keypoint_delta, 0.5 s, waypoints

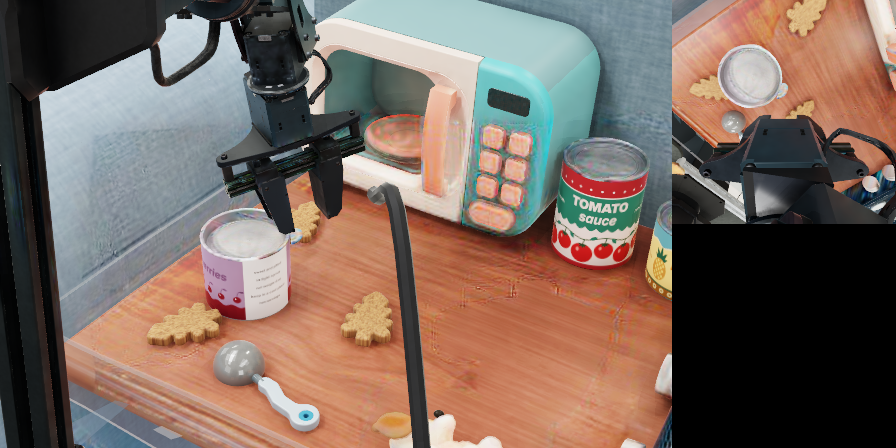R -23 398 601, 14 99 0, 90 -13 41, 24. Camera 495, 0 57 82, 100 0 0

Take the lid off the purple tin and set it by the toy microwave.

R440499516480499508477507493
